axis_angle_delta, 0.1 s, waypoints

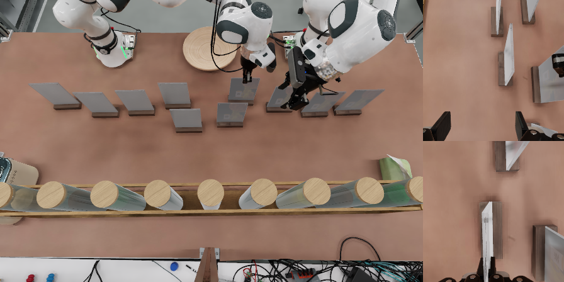R 258 164 180, 3 -1 -100, 100 -1 3, 7. L 442 266 338, -2 -42 -91, -100 0 2, 75. Camera 874 19 1046, -35 0 -94, -1 100 0

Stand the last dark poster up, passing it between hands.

right position: -1.2 0.1 0.1; rotation: 0.20 0.78 0.60 2.5; gripper: 0.0
left position: 0.8 1.8 -0.5; rotation: 0.84 -0.38 0.39 3.0; gripper: 7.5
